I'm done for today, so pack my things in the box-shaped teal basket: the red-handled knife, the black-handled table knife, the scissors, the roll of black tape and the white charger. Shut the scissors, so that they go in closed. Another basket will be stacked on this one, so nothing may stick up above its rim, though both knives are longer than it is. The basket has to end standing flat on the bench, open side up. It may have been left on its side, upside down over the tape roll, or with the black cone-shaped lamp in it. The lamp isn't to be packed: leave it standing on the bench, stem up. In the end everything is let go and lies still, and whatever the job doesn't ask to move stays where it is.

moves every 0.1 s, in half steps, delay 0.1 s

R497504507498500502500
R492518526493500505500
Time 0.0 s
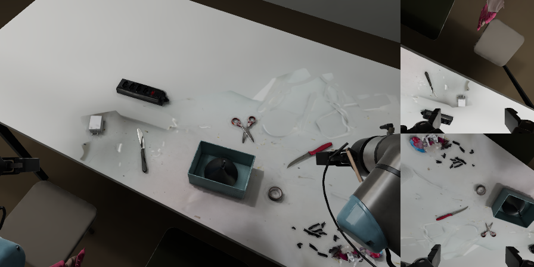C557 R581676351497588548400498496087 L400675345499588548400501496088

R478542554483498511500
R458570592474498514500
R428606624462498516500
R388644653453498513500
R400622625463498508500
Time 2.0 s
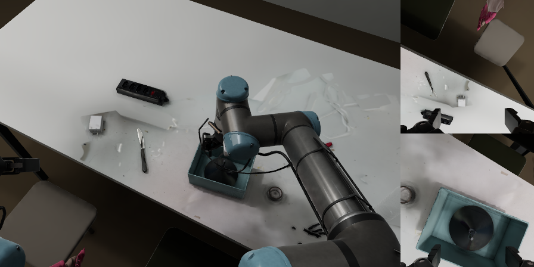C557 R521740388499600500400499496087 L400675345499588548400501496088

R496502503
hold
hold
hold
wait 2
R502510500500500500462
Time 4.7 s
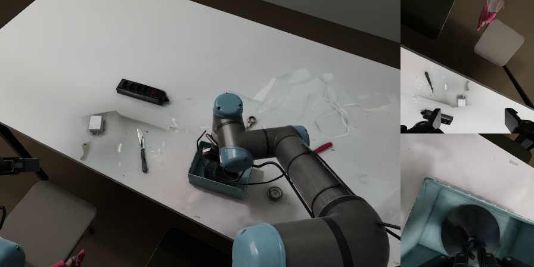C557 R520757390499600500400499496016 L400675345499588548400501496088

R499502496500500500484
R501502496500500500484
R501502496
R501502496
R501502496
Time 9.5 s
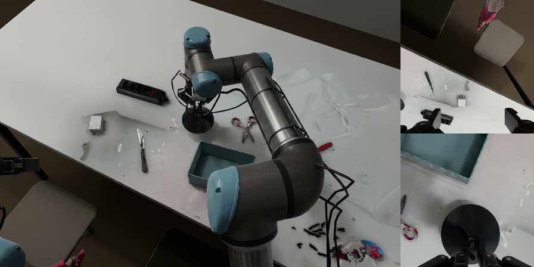C557 R499746439499600500400499495016 L400675345499588548400501496088

R494514513
R497506507
R498502502
hold
hold
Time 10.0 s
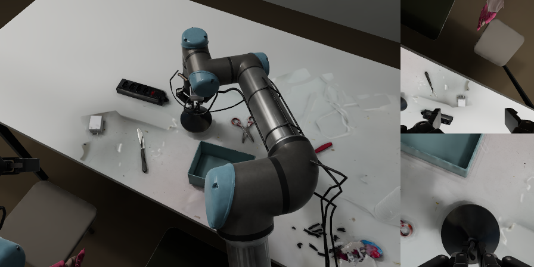C557 R498749442499600500400499495016 L400675345499588548400501496088

hold
R500512500
R502524500
R500534500
R502544498
R502544498
R502544498
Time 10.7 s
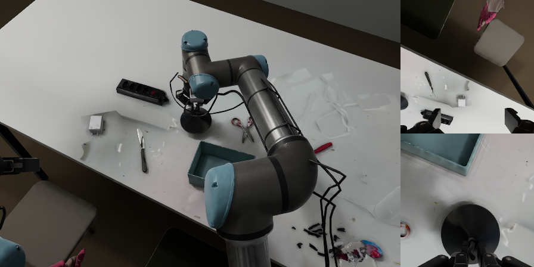C557 R498752442499600500400499495016 L400675345499588548400501496088

R502538500
R500534500
R500526500500500500532
R500518500500500500532
R502510498500500500532
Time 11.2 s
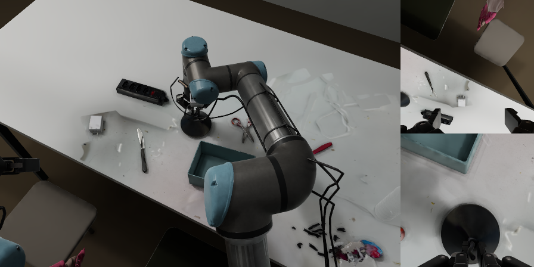C557 R498757442499600500400499495016 L400675345499588548400501496088

R502506498500500500532
R502504498500500500527
R502502498500500500512
hold
hold
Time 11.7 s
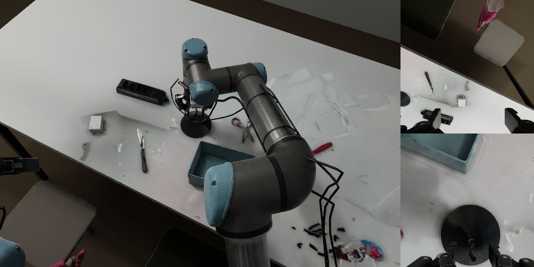C557 R498759442499600500400499495048 L400675345499588548400501496088

hold
R500496502
R500496502
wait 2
R500474502
R500450500
R500414500500500500539
R500384500500500500539
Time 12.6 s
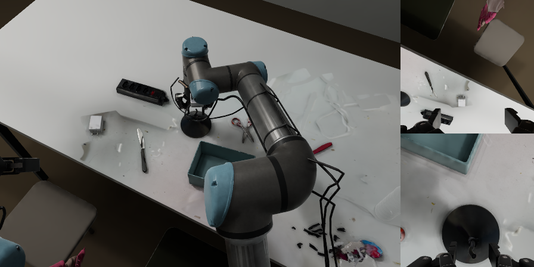C557 R498756442499600500400499495048 L400675345499588548400501496088

R500402500500500500539
R500428500500500500539
R500458500500500500529
R500480500500500500514
R500492500
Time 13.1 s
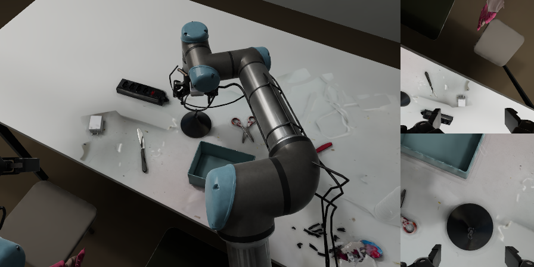C557 R498743442499600500400499495086 L400675345499588548400501496088

hold
R500506500
R498508500
R498508500
R500508500
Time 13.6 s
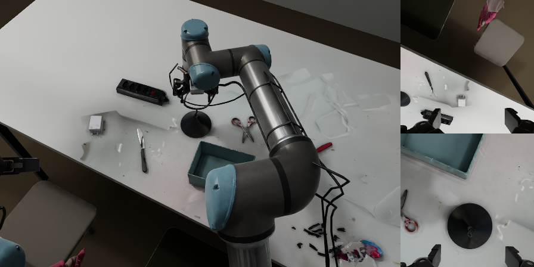C557 R498741442499600501400499495087 L400675345499588548400501496088

R500508498
R500508498
R500506498
hold
hold
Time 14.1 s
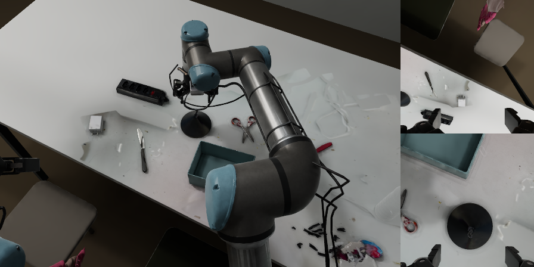C557 R498742442499600501400499495087 L400675345499588548400501496088

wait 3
R519502503500506500500
R572510509500520500500
R653526511500540500500
R746540506500564500500
R717532503502558500500
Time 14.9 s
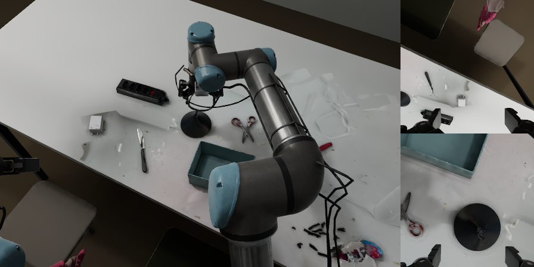C557 R506745442499600500400499502087 L400675345499588548400501496088

R777546483500574500500
R710534482502556500500
R766548455500574500500
R704536460500558500500
R758548428500576500500
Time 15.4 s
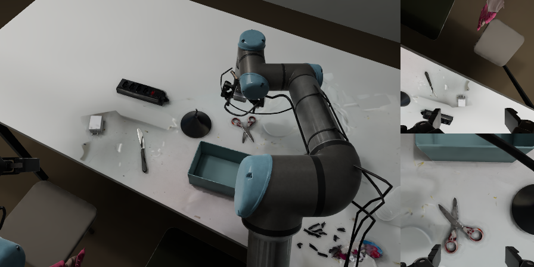C557 R546752440499600500408499539087 L400675345499588548400501496088

R699536439500558500500
R740548404500574500500
R756554375500584500500
R708544391502568500500
R703546375502572500500
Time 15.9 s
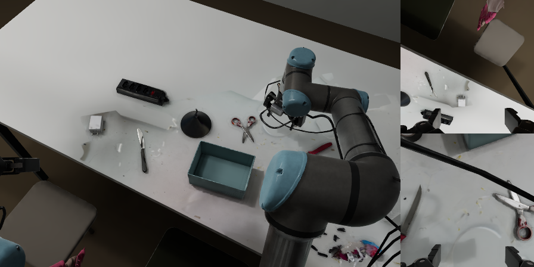C557 R577759429499600500426500567087 L400675345499588548400501496088

R675540378502564500500
R641534393500554500500
R597522422500538500500
R559512452500524500500
R531504475500512500500
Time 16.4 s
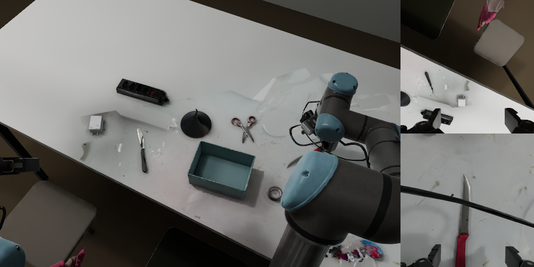C557 R602765412499600500449500586087 L400675345499588548400501496088

R514500488502506500500
R507498495
R504496497
R502496500
hold
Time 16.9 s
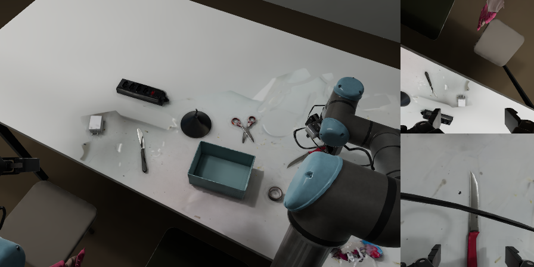C557 R605766410500600501453499588087 L400675345499588548400501496088

hold
hold
hold
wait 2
R503510504498500500460
R503520506498502500460
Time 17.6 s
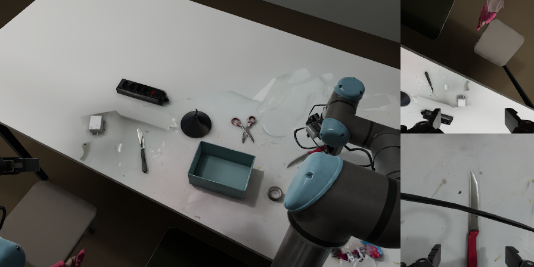C557 R605765410500600501453499588087 L400675345499588548400501496088

R505530507498502500460
R505536507
R505540507500502498465
R505540505500502498479
R505540503500500498493
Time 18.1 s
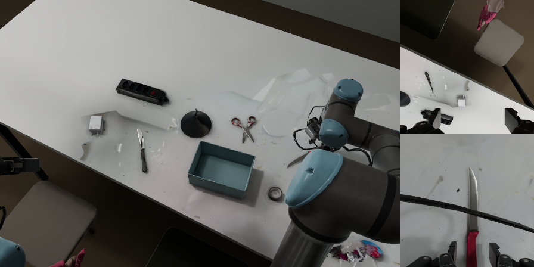C557 R605769411499600500454499589047 L400675345499588548400501496088

R502542500500500500494
R500538498
R500534498
R500524498500500500460
R500516498500500500460
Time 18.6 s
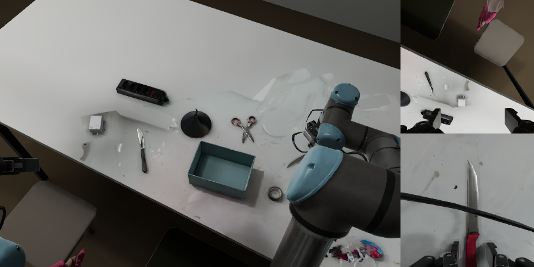C557 R606774411500600501454499589041 L400675345499588548400501496088

R500510498500500500460
R500508498
R500506498498500500469
R500506498498500500481
R500504498498500500481
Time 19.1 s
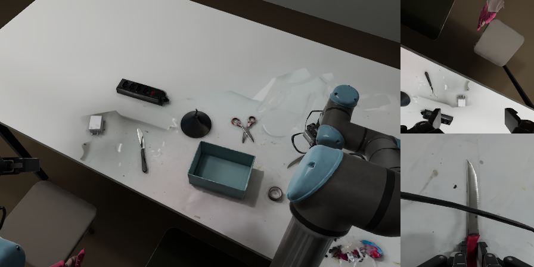C557 R606775411500600501454499589018 L400675345499588548400501496088

R500504498498500500481
R500504498
R500504498
R499504496
R499504496
R499480496
R499458496
R499420496
R502384502
R502360502
R502346502
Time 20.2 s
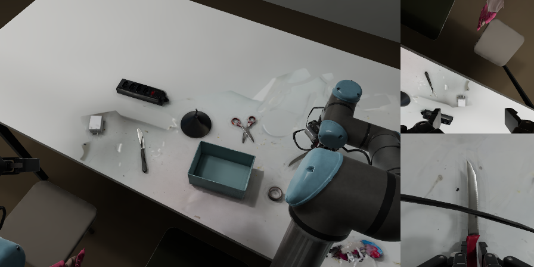C557 R605766411500600500454500589018 L400675345499588548400501496088

R502378502
R502412502
R502448500
R502470500
R502484500
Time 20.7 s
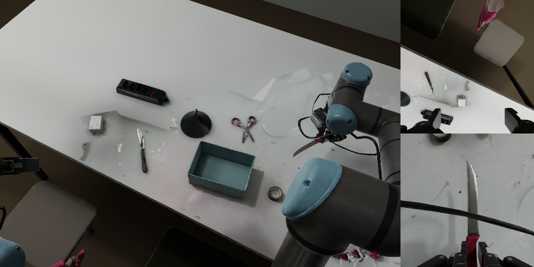C557 R605752411500600500454500589018 L400675345499588548400501496088

R502490500
R502492502
R500496502
hold
hold
